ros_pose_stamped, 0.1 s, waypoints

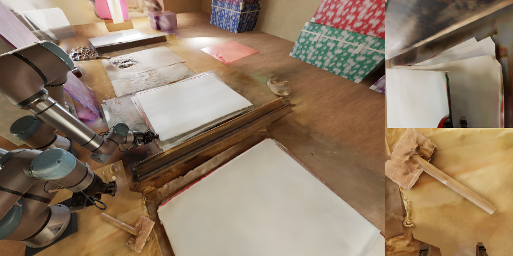R 259 -260 206, 0 0 -100, -96 29 0, 50. L 576 64 41, 87 -1 -49, -49 0 -87, 10. Camera 492 -586 845, 33 56 -76, 87 -50 1
right_pose: {position: {x: 0.2591, y: -0.2595, z: 0.2056}, orientation: {x: -0.594, y: 0.804, z: 0.001, w: 0.001}}
right_gripper: {position: 0.0502}
left_pose: {position: {x: 0.5765, y: 0.0635, z: 0.0413}, orientation: {x: -0.608, y: 0.614, z: -0.359, w: 0.352}}
left_gripper: {position: 0.0098}

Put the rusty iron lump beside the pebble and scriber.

right_pose: {position: {x: 0.2593, y: -0.2600, z: 0.2057}, orientation: {x: -0.596, y: 0.803, z: 0.001, w: 0.000}}
right_gripper: {position: 0.0493}
left_pose: {position: {x: 0.5752, y: 0.0640, z: 0.0364}, orientation: {x: -0.605, y: 0.618, z: -0.360, w: 0.350}}
left_gripper: {position: 0.0000}
